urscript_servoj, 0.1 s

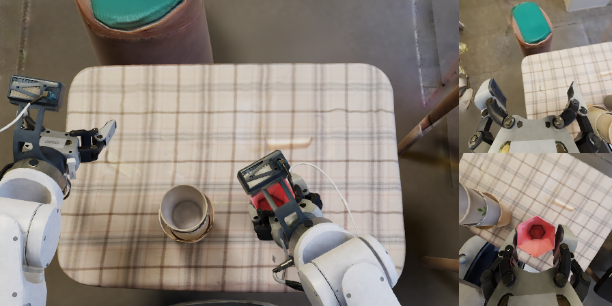R joints -110 -81 68 -117 -91 -4 59, 346 -56 124, 56 32 -76, 49 -87 0, 69. L joints 104 -85 -89 -108 84 -7 -40, 462 248 190, 81 -10 -57, -14 -99 -2, 126. Camera 165 11 1042, 27 0 -96, 0 -100 0
servoj([-1.9144, -1.4128, 1.1850, -2.0424, -1.5868, -0.0778, 1.0279]) # right
rq_move(115) # right
servoj([1.8215, -1.4874, -1.5537, -1.8859, 1.4630, -0.1207, -0.6989]) # left
rq_move(0) # left

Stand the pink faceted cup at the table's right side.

servoj([-1.9133, -1.4139, 1.1845, -2.0551, -1.5863, -0.0781, 1.0431]) # right
rq_move(119) # right
